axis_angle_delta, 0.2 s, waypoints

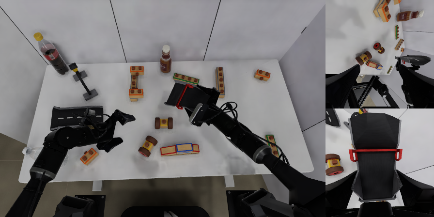R 358 -112 188, 79 51 -35, 58 -42 69, 92. L 243 141 188, 37 -61 -70, 51 -50 70, 99. Camera 2 13 852, 43 -1 -90, -2 -100 0

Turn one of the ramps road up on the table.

right position: -3.1 2.5 1.0; rotation: 0.68 -0.22 0.70 8.9; gripper: 8.0
left position: -1.6 -2.4 0.9; rotation: -0.70 0.71 -0.10 9.0; gripper: 9.9
